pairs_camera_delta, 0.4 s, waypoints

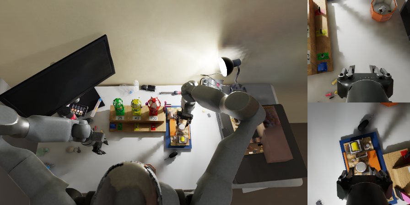R 164 138 1332, -8 64 76, -97 -23 10, 44. L -262 256 1246, 24 44 86, -16 90 -42, 47. Camera 1305, 2 -44 -90

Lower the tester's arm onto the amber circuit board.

R: position x=-26 y=-63 z=-37 rotation rx=-3.6 ry=+6.9 rz=+24.0 grip=-4 | L: position x=+0 y=+0 z=+0 rotation rx=+0.0 ry=-0.1 rz=+0.0 grip=-1
